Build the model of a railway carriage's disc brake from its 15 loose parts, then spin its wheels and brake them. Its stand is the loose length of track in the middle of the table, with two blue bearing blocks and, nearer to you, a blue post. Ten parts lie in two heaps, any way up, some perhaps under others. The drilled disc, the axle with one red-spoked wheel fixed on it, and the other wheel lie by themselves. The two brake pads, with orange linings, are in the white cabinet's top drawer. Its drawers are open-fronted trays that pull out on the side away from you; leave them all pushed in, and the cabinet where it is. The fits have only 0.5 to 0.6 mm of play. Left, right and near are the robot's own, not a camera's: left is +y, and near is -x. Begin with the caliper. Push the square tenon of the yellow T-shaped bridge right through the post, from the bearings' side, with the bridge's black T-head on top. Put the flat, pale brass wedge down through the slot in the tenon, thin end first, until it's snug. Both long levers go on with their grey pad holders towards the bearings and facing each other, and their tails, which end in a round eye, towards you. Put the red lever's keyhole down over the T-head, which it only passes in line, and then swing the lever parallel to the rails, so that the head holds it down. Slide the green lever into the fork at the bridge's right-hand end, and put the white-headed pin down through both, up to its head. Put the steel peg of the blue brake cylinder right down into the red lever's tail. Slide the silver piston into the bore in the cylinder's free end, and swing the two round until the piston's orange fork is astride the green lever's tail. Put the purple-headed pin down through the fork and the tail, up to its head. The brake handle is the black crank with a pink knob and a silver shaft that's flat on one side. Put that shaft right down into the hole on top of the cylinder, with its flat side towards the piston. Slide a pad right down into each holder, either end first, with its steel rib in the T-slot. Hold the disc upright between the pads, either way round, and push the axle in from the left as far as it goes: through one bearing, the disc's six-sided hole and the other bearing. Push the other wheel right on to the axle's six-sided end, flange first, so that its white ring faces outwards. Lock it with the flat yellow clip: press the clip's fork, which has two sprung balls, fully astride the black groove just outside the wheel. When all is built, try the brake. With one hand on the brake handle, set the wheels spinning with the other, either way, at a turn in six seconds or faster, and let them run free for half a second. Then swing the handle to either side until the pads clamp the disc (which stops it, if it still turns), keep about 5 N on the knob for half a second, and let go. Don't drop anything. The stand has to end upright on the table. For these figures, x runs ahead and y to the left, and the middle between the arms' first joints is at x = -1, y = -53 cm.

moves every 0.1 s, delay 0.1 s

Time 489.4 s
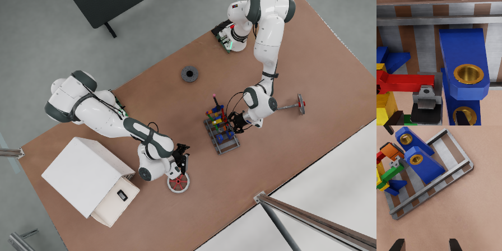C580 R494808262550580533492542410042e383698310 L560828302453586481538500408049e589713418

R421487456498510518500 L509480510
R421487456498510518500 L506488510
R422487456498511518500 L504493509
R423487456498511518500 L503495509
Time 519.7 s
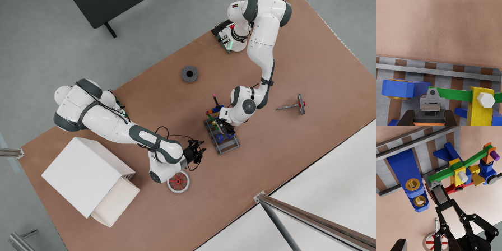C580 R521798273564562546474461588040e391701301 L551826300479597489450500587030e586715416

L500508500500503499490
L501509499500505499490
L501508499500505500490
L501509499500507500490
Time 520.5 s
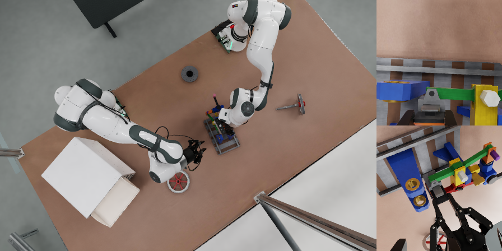C580 R521798273564562546474461588040e391701301 L551830300480598491456500590030e586717414

L502508501500503501490
L502510501500503501490
L502512501499503501490
L502512501499503501490
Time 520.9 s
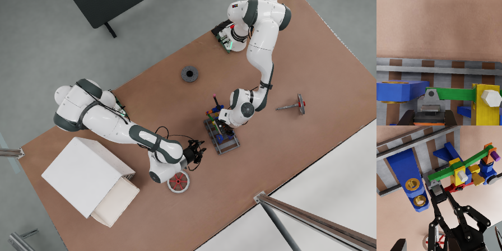C580 R521798273564562546474461588040e391701301 L551831300480598491456499590030e586717413

L501512501499503501490
L501512501
L501511501
L501509501
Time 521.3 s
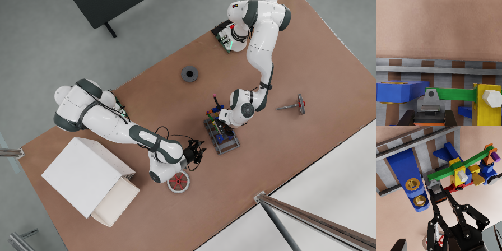C580 R521798273564562546474461588040e391701301 L551832300480598491457499590030e586718413

L501507501
L501505501
L501504501
L501504501
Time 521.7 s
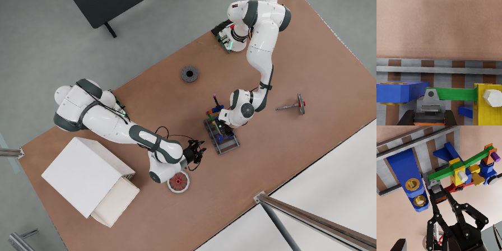C580 R521798273564562546474461588040e391701301 L551833300480598491458499591030e586718413

L501504501
L501504501
L501503501
L501503502
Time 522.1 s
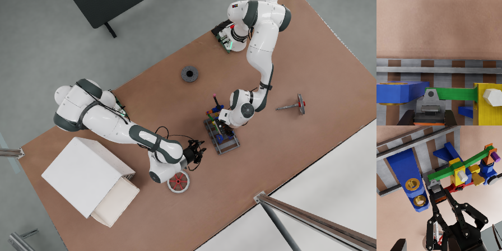C580 R521798273564562546474461588040e391701301 L551833300480597491459500591030e587718413

L501503502
L501502502
L501502502
L500502502
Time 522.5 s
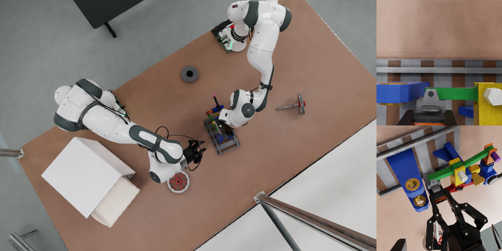C580 R521798273564562546474461588040e391701301 L551833300479597491459500591030e587718413

L500502501
L500501501
hold
L501500501
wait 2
L501500500
hold
L501503500
L500506500
L500508500
L500510500
L500511500
L500511500
L500509500
L500507500
L500505500
L500503500
L500503500
L500503500
L500503500
L500503500
L500503500
L500503500
L500503500
L500503500
L500503500
L500502500
L500501500
L500500500
L500499500
hold
L500499500500500500514
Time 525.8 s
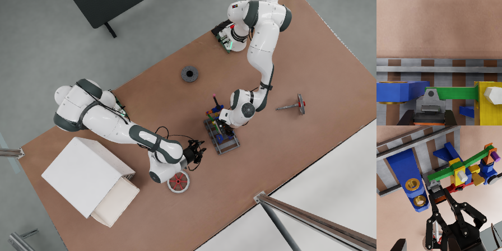C580 R521798273564562546474461588040e391701301 L552834300479597491459500591030e587718412

L500499500500500500508
L500499500500500500508
hold
L499496500
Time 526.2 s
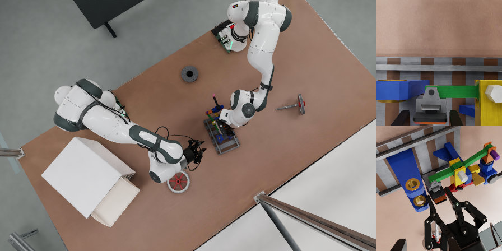C580 R521798273564562546474461588040e391701301 L552835300479597491459500591037e587718412

L498494500
L498494500
L498494500
L498494500
L499495500
L499495501
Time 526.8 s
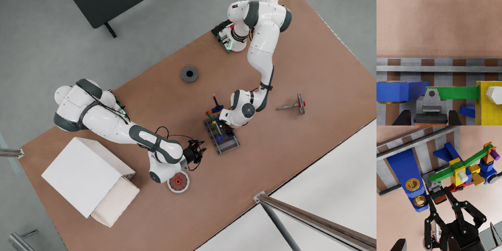C580 R521798273564562546474461588040e391701301 L552834300479597490459500591037e587718412

L500497501
L500498502
L500500502
L500501503
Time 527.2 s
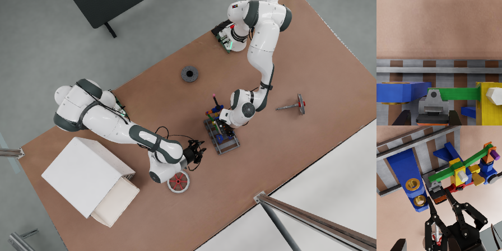C580 R521798273564562546474461588040e391701301 L552833299479597490459501591037e587718413

L500501503
L501501502
hold
hold
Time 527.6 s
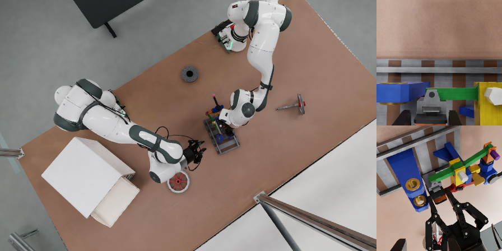C580 R521798273564562546474461588040e391701301 L552833300479597491459500591037e587718413

hold
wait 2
R495500495496497500461 L500500500500499500528
R489500490493494499461 L500500500500500500528
R474500478485487499463 L499500500500500500526
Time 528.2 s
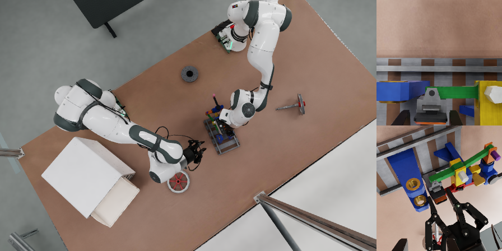C580 R521798272564562546472463589020e391701300 L552834300479597491459500591052e587718413

R460500467479480500481 L499499500500500500512
R443499455473471501500 L500497501
R431496449469465501500 L500495501
R424494445469460501500 L502490501
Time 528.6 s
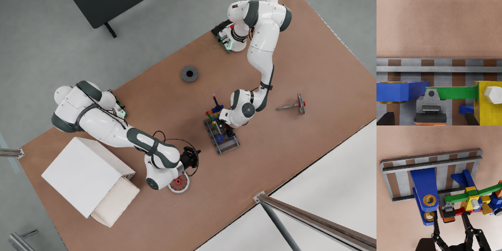C580 R510801259555571543450487586000e389701299 L552833300479597491459500591065e587718413

R422493446469458502500 L503484502
R422493447471456503500 L503477507500502500500
R422494447473454504500 L502471511500504500500
R422495447476453505500 L495469525500510499500
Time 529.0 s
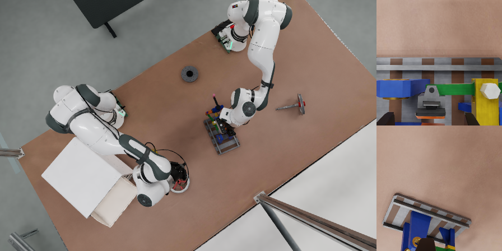C580 R486800239535586538414513550000e386701296 L552827301480598491461500592065e587714417

R422496446478452505500 L488470538500516499500
R424497444482451506500 L477477558500525498500
R425499442485450507500 L470483571500531498500
R425500440488449509500 L466488580500534497500
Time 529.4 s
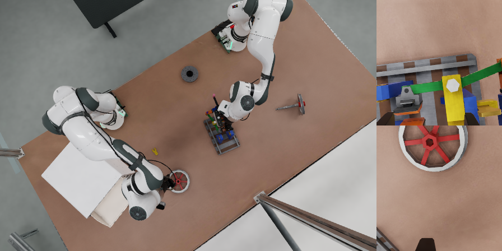C580 R467799225518593532402517504000e385702293 L546820313481598496479500598065e585709425

R426501439490449509500 L466490584500536497500
R426501439494449510500 L467491584500537498489
R426500439496450511500 L468492583500537498489
R432502444498455511500 L469498580500537499490
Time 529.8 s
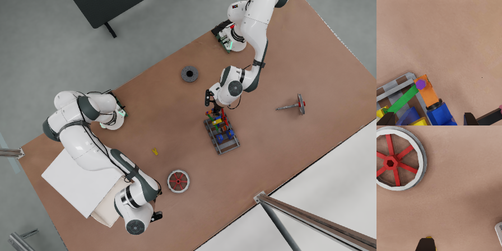C580 R447800207497597526414510451000e385705286 L533817337483598505516498599054e581703438

R439505450500460511500 L469503578500536499500
R452513463501471510500 L468513576500536500500
R462519474501480509500 L467520575500536501500
R470521486501489508500 L467525574500536502500
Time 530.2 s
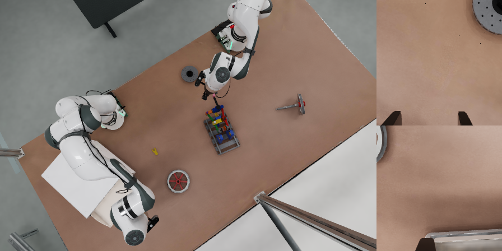C580 R434805195483596522436506424000e386709279 L521820361486598513551496586054e577699449

R475520494500494508500 L467528571500535503500
R473513500500497508500 L466529568499535504500
R469507506500498508500 L465529567499535505500
R461502513501499510500 L468526561499532506500
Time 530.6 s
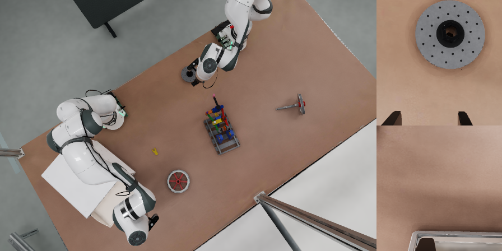C580 R431811195479595524439507421000e386710276 L510829384489597521578495562054e574698454

R455498518502499512500 L470523554499529506500
R447494525504499514500 L477517539498523505500
R443490530506499516500 L482512526498517504500
R440488533506499517500 L487507512498511504500
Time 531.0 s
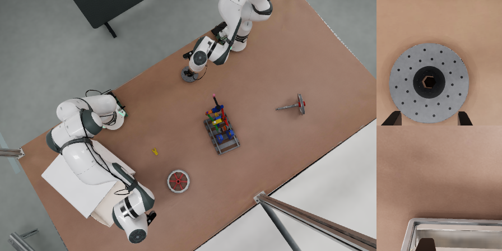C580 R424814200473592530439507421000e385710276 L503835400492597525591497541054e572698455

R439487535507499518500 L491504503499506504500
R442487533506498516500 L492502498499504503500
R445487530504498515500 L493502497499503503500
R451486526502499512500 L493501497499502503500
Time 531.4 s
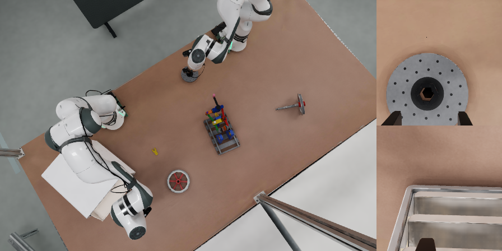C580 R413815208463585536439507421000e385709278 L502836401493597525592497538054e572698456

R454485523500499510500 L493501497499502503500
R458484519499499508500 L493502497499502503500
R461484517499499507500 L495502498
R466484514498499506500 L497502499
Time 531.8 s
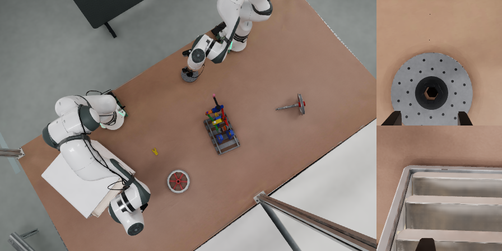C580 R407814213460583539439507421000e383707281 L501836400491597524593500536054e571698455

R469485511498499506500 L499502500
R473486508497499506500
R475487505497499505500
R477487504497499505500
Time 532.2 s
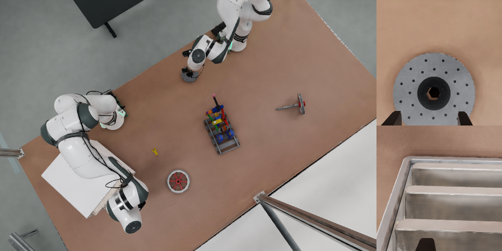C580 R405814215460583539439507421000e383706283 L501836400490597524593500536054e571699455

R477488503497499505500
R477488503497499505500
R478489503497499505500
R481490503498499505500
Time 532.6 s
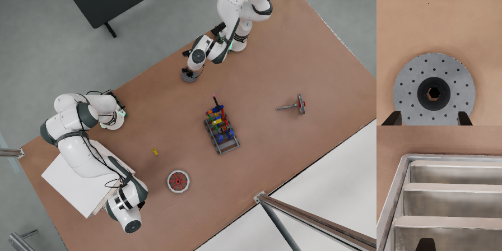C580 R403813214458583538439505421000e382705284 L501836400490597524593500536054e571699455

R487492503498499503500
R493495503
R498498501
hold
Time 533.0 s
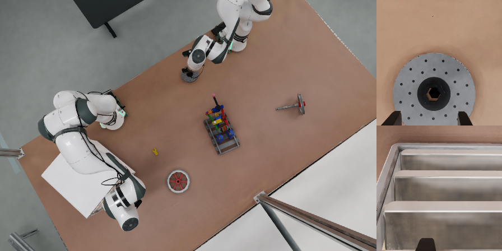C580 R400810215456583535440502420000e381704287 L501836400490597524593500536054e571699455

R499502501
R499502501
R499502501 L499504500
R499502501 L499509501
R499502501 L498520504
R499502501 L498532507
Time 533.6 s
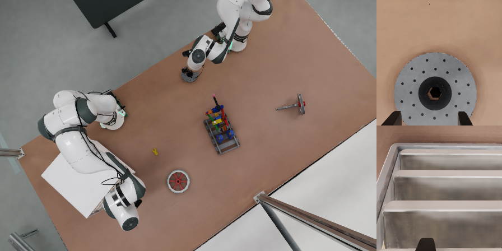C580 R400810215456583535440502420000e381704287 L500838401489597524593502536054e571699452

R499502501 L497542510501501499500
R499502501 L497547511
R499502501 L497545510
R499502501 L496540509
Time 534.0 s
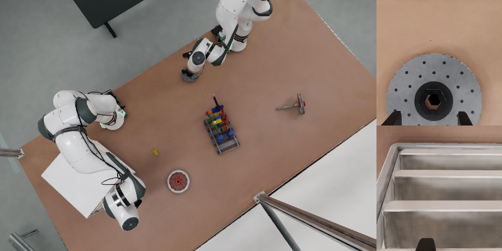C580 R400810215456583535440502420000e381704287 L499848403489596524594502535054e570701445

R499502501 L498531506
R499502501 L499524504
R499502501 L501516502499501497500
R499502501 L501512501498501497500
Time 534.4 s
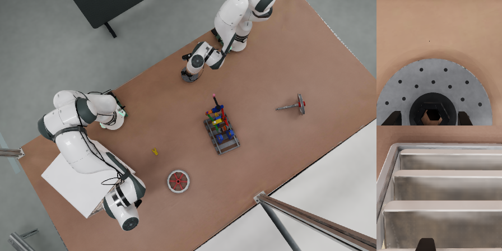C580 R400810215456583535440502420000e381704287 L498856405488596526594502535054e570704436

R499502501 L501507500498500497500
R499502501 L501505500499500497500
R499502501 L502505499499500497500
R499502501 L503505499499500497500
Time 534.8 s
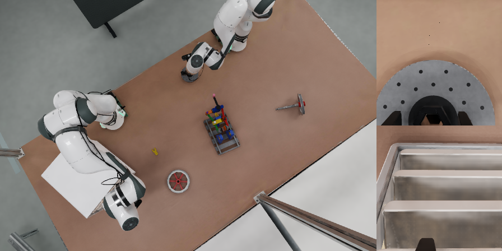C580 R400810215456583535440502420000e381704287 L498857405489596525594502535054e569705435

R499502501 L503504499
R499502501 L502504499
R499502501 L501504500
R499502501 L500503500
R499502501
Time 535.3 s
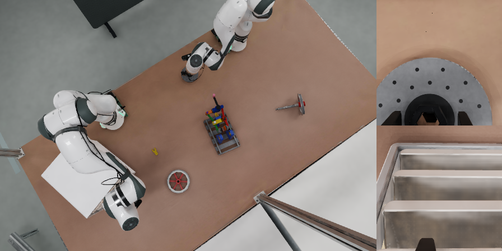C580 R400810215456583535440502420000e381704287 L499858405491597524594500535054e569705435

R499502501 L499500498
R499502501 L499499498
R499502501
R499502501
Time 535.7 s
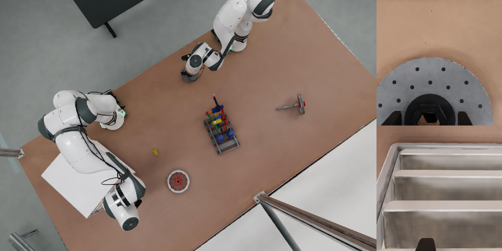C580 R400810215456583535440502420000e381704287 L499858405491597524594500535054e568706434

R499502501
R499502501
R499502501 L500500500500500500460
R499502501 L500500500500500500460
R499502501 L500500500500500500460
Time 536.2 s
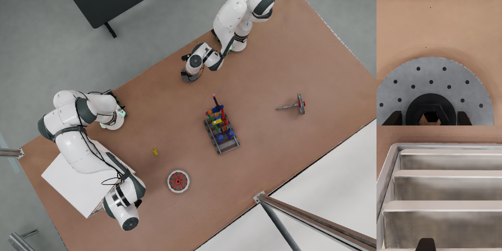C580 R400810215456583535440502420000e381704287 L499858405491597524594500535036e568706434

R499502501 L500500500500500500465
R499502501 L500500500500500500465
R499502501 L500500500500500500465
R499502501
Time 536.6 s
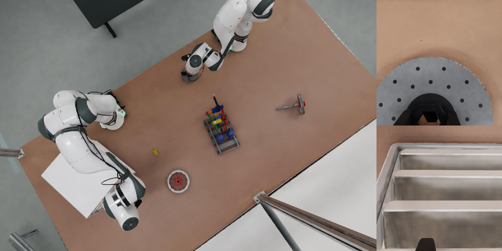C580 R400810215456583535440502420000e381704287 L499858405491597524594500535035e568706434

R499502501
R499502501
R499502501
R499502501
R499502501
R499502501
R499502501
R499502501
R499502501
R499502501
R499502501
R501502499 L500500500500500500519
R504502497 L500500500500500500519
R511498491 L500500500500500500519
R519494486 L500500500500500500512
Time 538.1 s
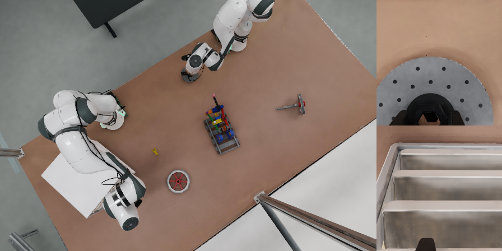C580 R400810215456582535440502420000e382704287 L499858405491597524594500535053e568706434

R527487479 L500498500
R535482472 L500496499
R535483471 L501490498
R533486472 L502485497
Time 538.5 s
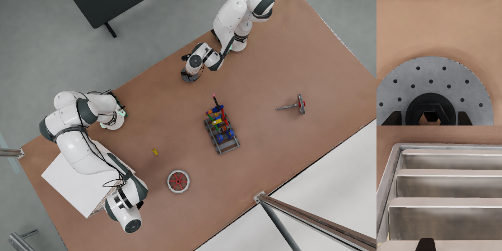C580 R404804212455582535441501419000e383705285 L498858404491597524594500535053e569705434

R525493478 L504471494
R520499483 L506458492
R516503487 L508447490
R514504490 L510440490
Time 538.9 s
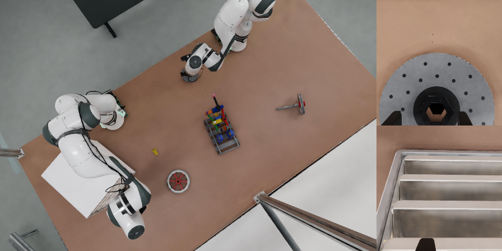C580 R407802209455582535441502419000e384707282 L498851402491596526593499536053e570704438

R514504491 L510446493
R514503491 L510454497
R513502492 L507470501
R511501493 L505481504
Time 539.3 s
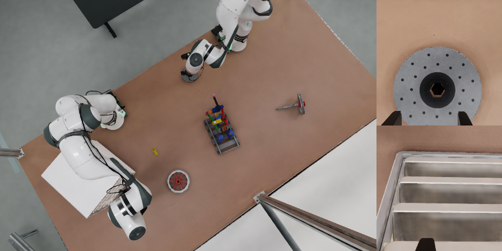C580 R409803208455582536441502420000e385708280 L500838398493597524593498536053e571700448

R507500495 L503489506
R504499497 L502492506
R501498500 L502492506
R500498502 L502492506
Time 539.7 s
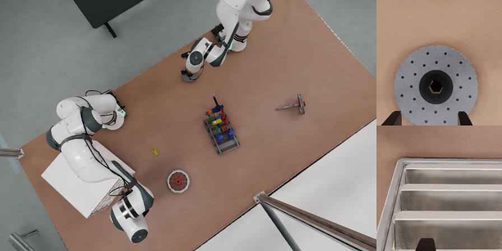C580 R411803206455582536440502420000e386709278 L500838398492597524594499535053e571699451

R500498503 L503493505
R499499503 L503494503
R499499503 L504496503
R499499503 L503499502
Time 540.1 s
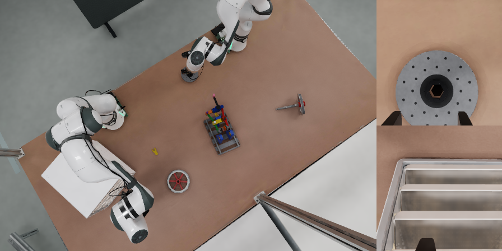C580 R411803206455582536440502420000e386709278 L500836399491597525594500535053e571699453

R499499503 L502500501
R499499503
R499499503
R499499503 L498501499
